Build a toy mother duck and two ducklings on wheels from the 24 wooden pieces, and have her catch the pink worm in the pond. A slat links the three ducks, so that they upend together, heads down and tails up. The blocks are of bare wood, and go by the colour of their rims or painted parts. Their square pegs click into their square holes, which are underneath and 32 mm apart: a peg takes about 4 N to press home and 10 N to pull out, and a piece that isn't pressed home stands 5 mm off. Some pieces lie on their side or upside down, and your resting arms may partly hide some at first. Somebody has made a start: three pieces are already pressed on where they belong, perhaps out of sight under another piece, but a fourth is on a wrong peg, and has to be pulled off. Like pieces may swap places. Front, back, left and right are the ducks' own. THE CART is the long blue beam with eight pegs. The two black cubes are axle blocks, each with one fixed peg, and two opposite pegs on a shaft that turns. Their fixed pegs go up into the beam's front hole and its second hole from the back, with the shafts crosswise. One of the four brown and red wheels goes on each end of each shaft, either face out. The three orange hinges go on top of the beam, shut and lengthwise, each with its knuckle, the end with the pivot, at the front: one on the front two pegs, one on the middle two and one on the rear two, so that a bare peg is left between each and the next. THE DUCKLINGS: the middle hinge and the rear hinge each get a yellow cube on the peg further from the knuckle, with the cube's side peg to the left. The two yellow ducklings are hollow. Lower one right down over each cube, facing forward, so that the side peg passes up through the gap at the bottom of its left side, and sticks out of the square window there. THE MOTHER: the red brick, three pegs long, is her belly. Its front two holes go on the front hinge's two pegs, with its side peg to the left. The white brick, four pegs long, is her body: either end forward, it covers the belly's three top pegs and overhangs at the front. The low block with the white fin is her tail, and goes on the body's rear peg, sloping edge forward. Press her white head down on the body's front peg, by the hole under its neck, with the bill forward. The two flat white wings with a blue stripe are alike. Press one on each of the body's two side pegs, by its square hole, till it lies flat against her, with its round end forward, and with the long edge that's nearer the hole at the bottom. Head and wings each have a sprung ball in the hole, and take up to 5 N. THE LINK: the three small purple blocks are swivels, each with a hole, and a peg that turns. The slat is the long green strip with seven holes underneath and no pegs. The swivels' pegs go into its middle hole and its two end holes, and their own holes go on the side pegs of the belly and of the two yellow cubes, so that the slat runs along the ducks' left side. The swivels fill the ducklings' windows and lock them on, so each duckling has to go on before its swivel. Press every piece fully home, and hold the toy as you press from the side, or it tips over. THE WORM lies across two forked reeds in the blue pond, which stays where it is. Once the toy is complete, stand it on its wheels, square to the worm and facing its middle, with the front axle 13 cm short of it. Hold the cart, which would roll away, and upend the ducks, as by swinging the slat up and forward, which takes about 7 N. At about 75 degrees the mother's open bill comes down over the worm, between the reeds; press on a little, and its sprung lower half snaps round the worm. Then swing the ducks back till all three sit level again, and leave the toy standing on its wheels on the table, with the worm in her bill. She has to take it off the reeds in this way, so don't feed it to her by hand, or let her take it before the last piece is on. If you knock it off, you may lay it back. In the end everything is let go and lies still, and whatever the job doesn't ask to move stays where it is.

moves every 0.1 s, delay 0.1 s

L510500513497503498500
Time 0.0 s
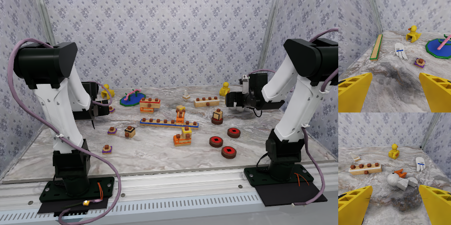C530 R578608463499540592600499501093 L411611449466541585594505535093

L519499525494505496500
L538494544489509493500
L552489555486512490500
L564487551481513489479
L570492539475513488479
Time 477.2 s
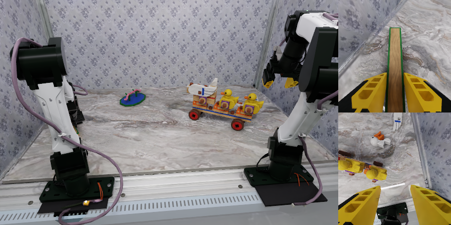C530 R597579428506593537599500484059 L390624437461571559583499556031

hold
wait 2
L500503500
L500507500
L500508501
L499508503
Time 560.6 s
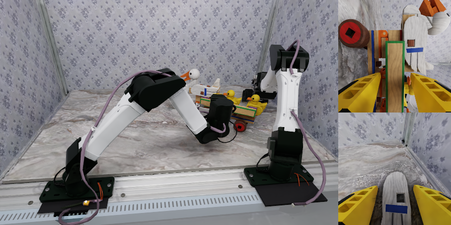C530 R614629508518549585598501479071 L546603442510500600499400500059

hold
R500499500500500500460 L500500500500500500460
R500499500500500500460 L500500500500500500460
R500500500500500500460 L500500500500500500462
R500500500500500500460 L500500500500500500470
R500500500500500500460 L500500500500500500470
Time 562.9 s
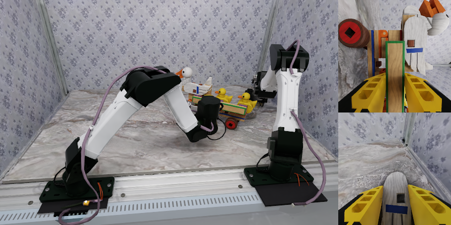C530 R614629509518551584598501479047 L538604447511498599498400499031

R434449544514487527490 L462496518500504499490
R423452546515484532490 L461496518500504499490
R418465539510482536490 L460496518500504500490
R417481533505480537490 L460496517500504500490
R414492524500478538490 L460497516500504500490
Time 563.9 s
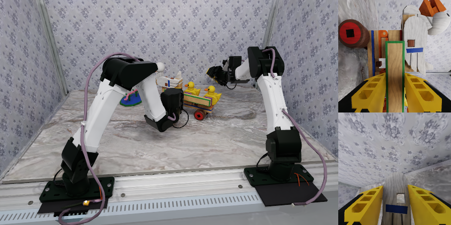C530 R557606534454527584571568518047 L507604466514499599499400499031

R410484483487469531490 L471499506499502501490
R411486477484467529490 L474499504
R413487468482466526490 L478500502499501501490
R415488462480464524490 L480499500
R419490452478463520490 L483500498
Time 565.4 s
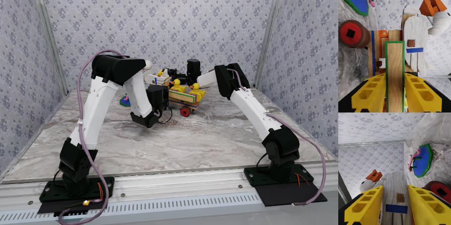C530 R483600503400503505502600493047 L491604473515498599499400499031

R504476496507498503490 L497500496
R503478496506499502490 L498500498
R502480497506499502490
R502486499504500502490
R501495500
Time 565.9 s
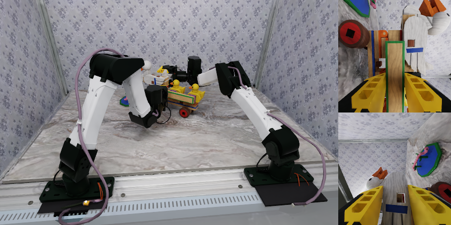C530 R483594502400500503500600498047 L491604472516500599499400500031

R500503501
R500507501
R500507501
R500507501
R500506501
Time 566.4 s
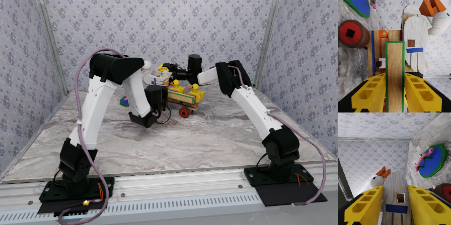C530 R483592502400499503499600501047 L491604472516500599499400500031

R500504501
R500504501
R500504502
R500504502
R500504501
R500504501
R500504501
R500503501
R500503501
R500503500
R499503497500501499490
R498503493500502499490
R498501490500503499490
R498489490504504501490
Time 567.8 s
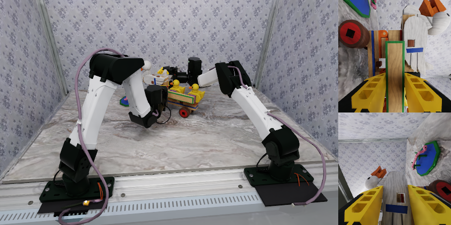C530 R484598501400501504501600494047 L491604472515500599500400500031

R497472492509504502490
R495463494512503504490
R494463496512502504490
R495469497511502504490
R496476497509501503490
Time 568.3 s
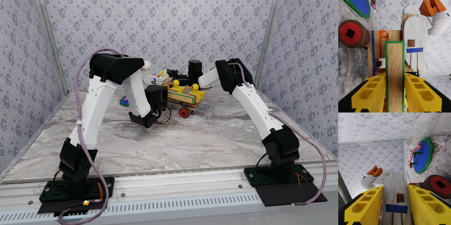C530 R484599499400502507502600493047 L491604472515500599500400500031

R497478497508501502490
R496477497508501502490
R496478497507501502490
R497483498506500502490
R499492499504500501490
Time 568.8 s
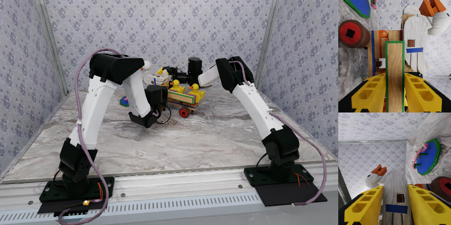C530 R483594498400500508500600498047 L491604472515500599500400500031

hold
R501505502
R501505501
R501505501
R501505501
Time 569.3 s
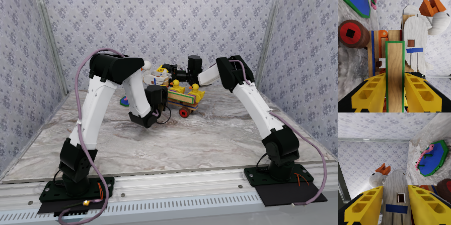C530 R483592498400499507499600501047 L490604472515500599500400500031

R501505501
R501505501
R501505501
R501505501
R501505501
R501505501
R500505501
R500504500
R500504500
R500504500
R500504500
R500504500
R499506499
R499507497498499499490
R499507497
R500506498
R500504498
R500504498
R500503498
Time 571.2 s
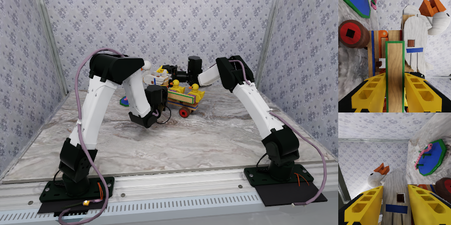C530 R483593497400500507500600500047 L490604472515500599500400500031

R499502499
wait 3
R499499499
R498500498
R498500498
R499500498
R498500498
R498500498
R498500498
R499499498
hold
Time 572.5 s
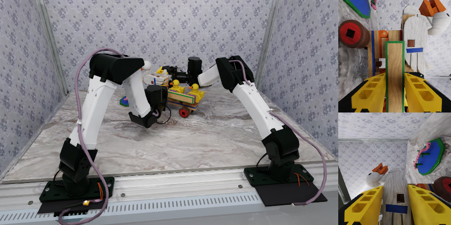C530 R483594497400501507501600499047 L490604472515500599500400500031

hold
R500497500
R500497500
R500497500
R500497500
R500497500
R500497500
R500497500
R500497500
R500497500
R500497500
R500497500
R500497500
R500498500
hold
R500498500
hold
R499497500501500500490
R498495499
R498495499
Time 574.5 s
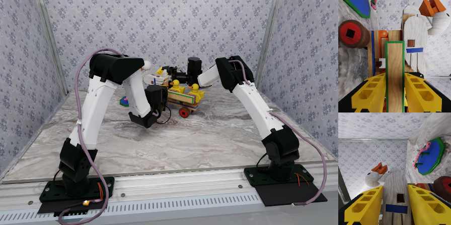C530 R482595497400500507500600499047 L490604472515500599500400500031

R499495499
R500495500
R500495500
R500495500
R500495500
R500496500
R500496500
R500496500
R500496500
R500496500
R500496500
R500497500
hold
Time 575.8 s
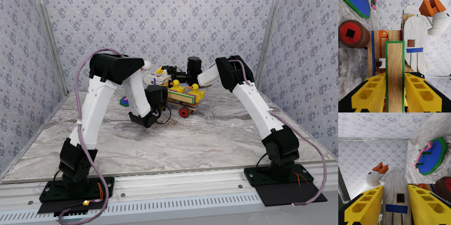C530 R482593496400500507500600501047 L490604472515500599500400500031

hold
R500504501
R500503501
R500503501
R500503501
R500503501
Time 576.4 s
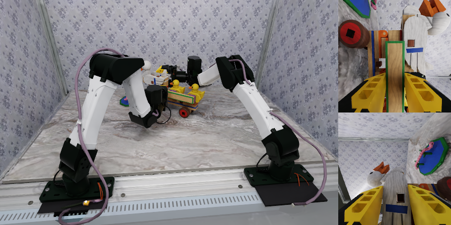C530 R482593496400500507500600501047 L490604472515500599500400500031

R500502501
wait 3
R498501499
R495501497501499500490
R494501496
R495501496
R496501497
R496501497
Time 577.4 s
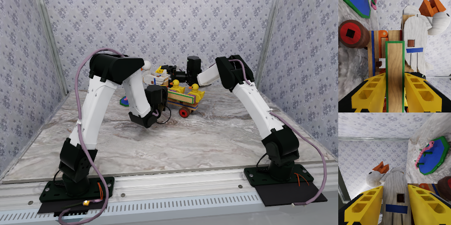C530 R481593496400500507500600501047 L490604472515500599500400500031

R496501497
R496501497
R496501497
R497501497
R497501497
R497501497
R497501497
R497501497
R497501497
R498501497
R498501498
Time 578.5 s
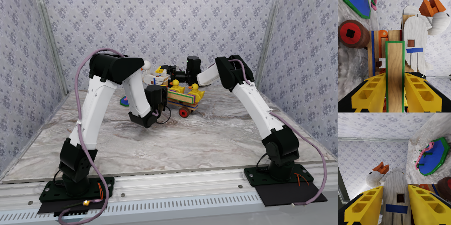C530 R481593496400500508500600501047 L490604472515500599499400500031

R499501498
R499501498
R499501498
R500501498
R500502498
R500501498
R500501498
R500501498
R500501498
R500501498
R500501498
R503501504
R507501509501499500490
R507501509
R507501511
R506501508
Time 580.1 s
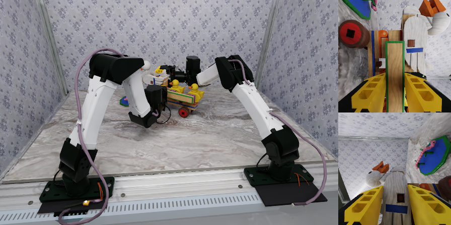C530 R480593496400501506501600501047 L490604472514500599499400500031

R504501505
R504501505
R504501505
R505502505
R505502505
R504502505
R504501505
R504501505
R504501505
R504501504
R504501504
R503501504
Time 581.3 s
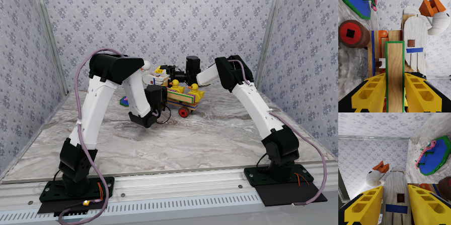C530 R480593496400500506500600502047 L490604472514500599499400500031

R502501503
R501501503
R501501502
R501501502
R501501502
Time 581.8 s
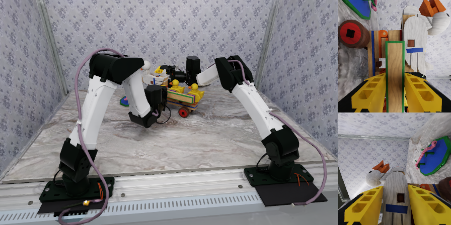C530 R480593496400500505500600503047 L490604472514500599499400500031

R501501502
R501501502
R501501502
R501501502
R501501502
R501501502
R501501502
R501501502
R501501502
R499501500
R498501499
R498501499
R498501499
R498501498
R498501498
R498501498
R498501498
R498501499
R499501499
hold
R496502494499498500490 L502500500
R493502488499496500490 L504500500500502500490
R489503482498494499490 L506500500500503500490
R486503477498492499490 L507500500500504501490
R486503478498493499490 L507500500500504501490
R483503474498491499490 L508500500500504500490
R481504470498490499490 L510500500500505501490
R479504467497489498490 L511499500500506501490
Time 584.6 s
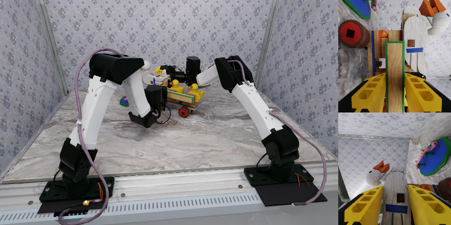C530 R480593496400499506500600504047 L490604472514500599499400500031

R479504467497489498490 L511499500500506501490
R478504465497487498490 L512499500500506501490
R476504462497486498490 L513499500500507501490
R475505460497485498490 L513499500500507501490
R473505457497485498490 L514499500500507501490
R472505456497484498490 L515499500500508501490
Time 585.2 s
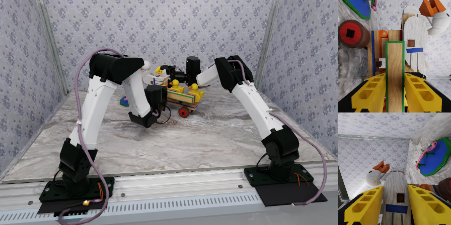C530 R480593495400499506500600504047 L490604472514500599499400500031

R473505457497484498490 L515499500500508501490
R475505460497485498490 L515499500500508501490
R475505460497485498490 L515499500500508501490
R475505460497485498490 L515499500500508501490
R475505460497485498490 L515499500500508501490
R475505460497485498490 L515499499500508501490
R475505460497485498490 L515499500500508501490
R475505460497485498490 L515499500500508501490
R474505458497485498490 L517499499500509501490
R473505456497484498490 L519499499500510501490
R473505455497484498490 L521499499500511501490
R472505453497484498490 L524499498500512501490
R472505453497484498490 L523499498500512501490
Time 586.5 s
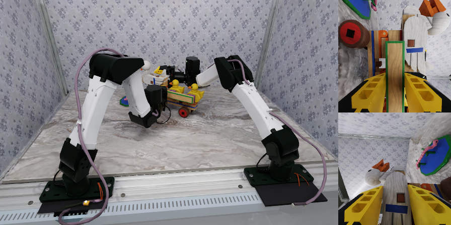C530 R480593494400499506500600504047 L490604472514500599499400500031

R472505453497483498490 L523499499500512501490
R471505454497483498490 L523499499500512501490
R471505454497483498490 L522499499500512501490
R471505454497483498490 L522499499500512501490
R471505454497483498490 L523499499500512501490
R471505454497483498490 L523499499500512501490
R471505454497483498490 L522499499500512501490
R471505454497483498490 L522499499500512501490
R471505454497483498490 L523499499500512501490
R471505453497483498490 L523499499500512501490
R471505453497483498490 L523499499500512501490
R471505453497483498490 L522499499500511501490
R471505453497483498490 L523499499500512501490
R470505453497482498490 L522499499500511501490
R470505453497482498490 L523499499500511501490
R471505453497482498490 L522499499500511501490
R471505453497482498490 L522499499500511501490
R470505453497482498490 L522499499500511501490
R470505453497482498490 L522499499500511501490
R471505453496484498490 L522499499500511501490
R471505454496485499490 L522499499500511501490
R471505454495486499490 L522499499500511501490
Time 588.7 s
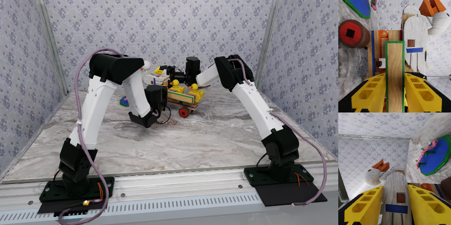C530 R480593494400499507500600504047 L490604472515500599499400500031

R470505455495487500490 L522499499500511501490
R470505455495488500490 L521499499500511501490
R469505456495488500490 L520499499500510501490
R467505456496487500490 L519499499500510501490
R466505455497487500490 L518499500500509501490
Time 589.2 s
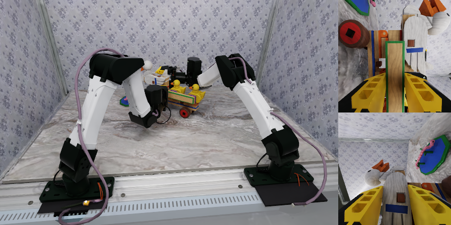C530 R481593494400499510499600501047 L491604472517500598499400500031

R466505455498486500490 L518499500500509501490
R465505455498486500490 L518499500500509501490
R465505455498486500490 L517499500500508501490
R465505456498486500490 L517499500500508501490
R465505456498486500490 L517499500500508501490
R465505455498486500490 L517499500500508501490
R472504465498489500490 L513499500500506501490
R479503474499492500490 L509499500500504501490
R485503482499495500490 L505500500500502500490
R490502488499498500490 L502500500500501500490
R491502491 L500500500500500500490
R495501495500500500490 L498500500500499500490
R498501498500501500490 L497500500
R500501501 L495500500500497500490
R501500503500502500490 L494500500500497500490
R502500503 L494500500500497500490
R503500506500503500490 L493501500500496500490
R505500508501504500490 L493501500500496500490
R505500509501505500490 L492501500500496500490
R506499510501505500490 L490501500500495500490
R506499510501505500490 L491501500500496500490
R506499510501505500490 L492501499500496500490
R506499510501505500490 L492501499500496500490
R506500510501505500490 L492501499500496500490
R505500510501505500490 L492501499500496500490
R505500510501505500490 L492501499500496500490
R505499509500505500490 L493501499500496500490
R505500509500504500490 L493501499500496500490
R505499508500504500490 L493501499500496500490
R505499508500504500490 L492501499500496500490
R505500508500504500490 L492501499500496500490
R501500503500502500490 L494500499500497500490
R498501498500499500490 L497500499500498500490
R496501495500498500490 L498500500500499500490
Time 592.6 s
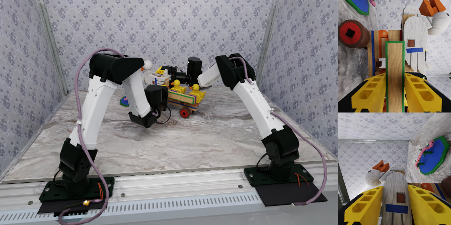C530 R482593494401499511499600501047 L491604472518500598499400500031

R494502492500497500490 L499500500
R494502492500497500519
R494502492500497500519
R495502492500497500518
R494502488499494500500
R494502487499494500500
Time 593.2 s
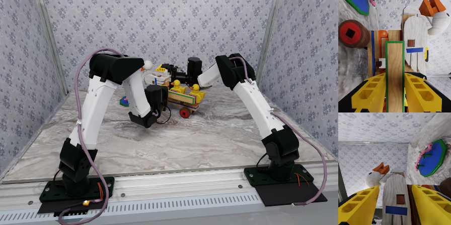C530 R482593496401499514499600501065 L491604472518500598499400500031

R494502488499494500500
R502502491499495500500
R509501494500496500500
R517501496 L497500500
R521499497500499500500 L497499500500498500490
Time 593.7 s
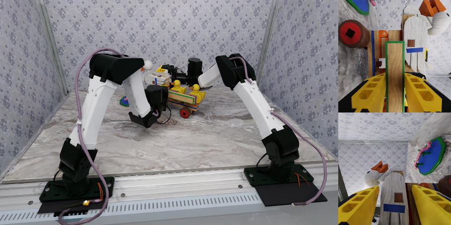C530 R483595495401500512500600499065 L492604472518500598499400500031

R524493498 L496500500500496500490
R526492499500500500500 L494499500500495500490
R523492501 L493500500500494500490
R519490501 L491500501500493500490
R509481499503499502500 L492499501500494500490
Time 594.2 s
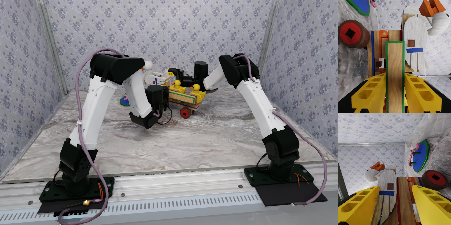C530 R490598495401501513501600497066 L492604471516500599499400500031

R502478496504498502500 L494499500500495500490
R500477496504498502500 L495499501500496500490
R500476496505498502500 L496499501500497500490
R500476496505498502500 L497499501
R500476496505498502500 L498499501
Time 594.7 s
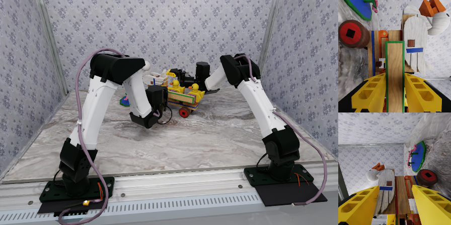C530 R493600496401501514501600496066 L490604471512500599499400500031

R500477497505498502500 L498499501
R500480498504499502500
R500487499
R500496500
hold
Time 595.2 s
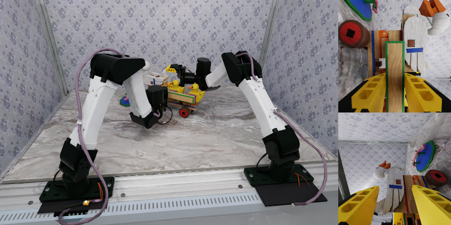C530 R493593495401499512499600501066 L490604471511500599499400500031

R500503501
R500503501
R500503501
R500503501
R500503501
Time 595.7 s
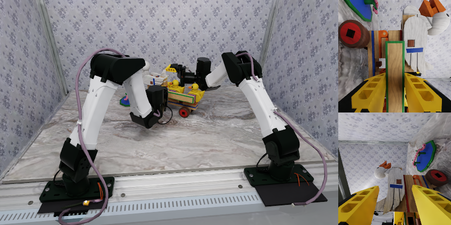C530 R493593495401499512499600501066 L490604471510500599499400500031

R500503500
R500503501
R500503501
R500503501
R500503501
R500503500
R500503500
R500503501
R500503500
R500503500
R500503501
R509505510498501498500
R518508519496503495500
R524519531489507486500
R527529539484511477500
R530542525479510469500
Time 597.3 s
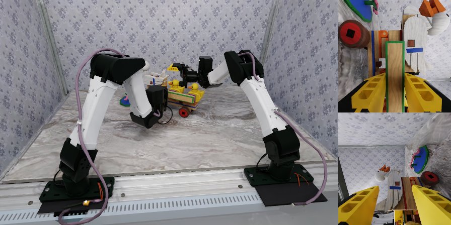C530 R497593500401505516504600497066 L490604471510500599499400500031

R533555508474508463500
R540570479469502459500
R548573459466498457500
R556571438464491458500
R561570421462486459500
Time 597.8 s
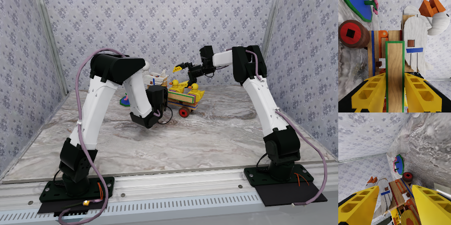C530 R506599506410538521534591478066 L490604471510500599499400500031

R559558413462482464500
R554543409463480470500
R538531420468482478500
R524524432474486485500
R514518452481490491500
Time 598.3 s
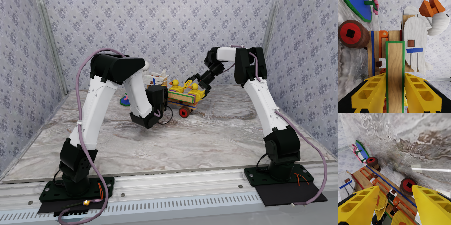C530 R524613483432573490570560461066 L490604471510500599499400500031

R509515466486494495500
R506509476489496497500
R504507479490497497500
R503504482491497498500
R504504483491498498500
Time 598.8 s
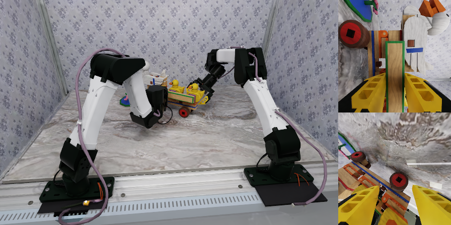C530 R527616478436575482575554461066 L490604471510500599499400500031

R503503484492498498500
R502503488493499499500
R501504491494500499500
R501504495496500499500
R500503498
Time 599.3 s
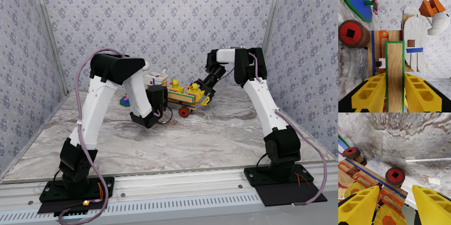C530 R528616474438575476576550459066 L490604472510500599499400500031

hold
hold
R499498502
R499498501
hold
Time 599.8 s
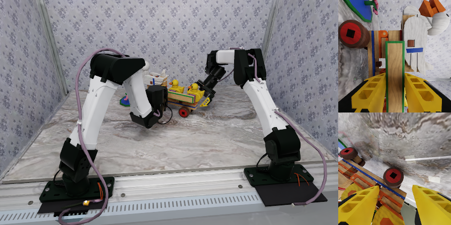C530 R528617473438574474576549458066 L490604472510500599499400500031

hold
R494504499
R489507498
R489508498
R488509498
R490507501
R491506502503502501500
R491503503504502502500
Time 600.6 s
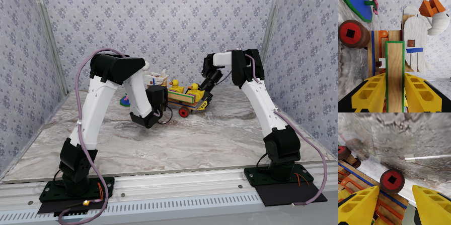C530 R525621471439574472578547458066 L490604472510500599499400500031

R492500503504501502500
R493498502503501501500
R493498501503501500500
R494498502503501500500
R495497502503501500500
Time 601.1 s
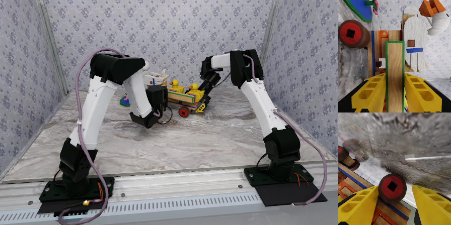C530 R523623471438574472577549458066 L489604472510500599499400500031

R496495504504502501500
R498495504504502501500
R498494504504502501500
R498494504504501501500
R498494504503501501500
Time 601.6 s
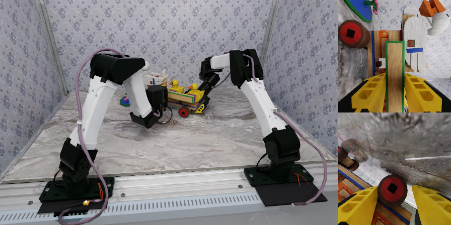C530 R522624470438574472577548458066 L489604472510500599499400500031

R498495504503501501500
R499495503503500501500
R499495503
R499495502
R499495501
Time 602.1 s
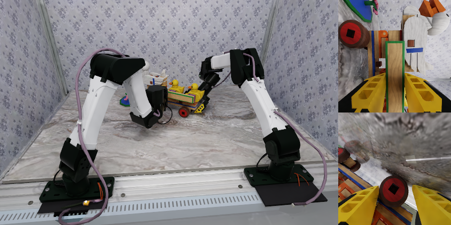C530 R522624471438574474576549458066 L489604472510500599499400500031

R500495500
R500495500
R500496500
R500496500
R500498500
R500498500
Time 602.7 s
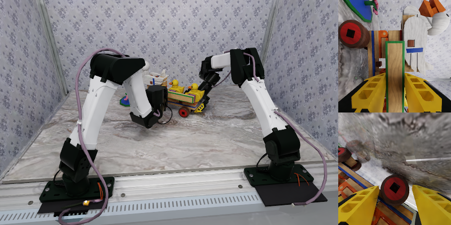C530 R521623471438574475576550459066 L489604472510500599499400500031

hold
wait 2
R500500498
R500500498
R500501497
R500501498
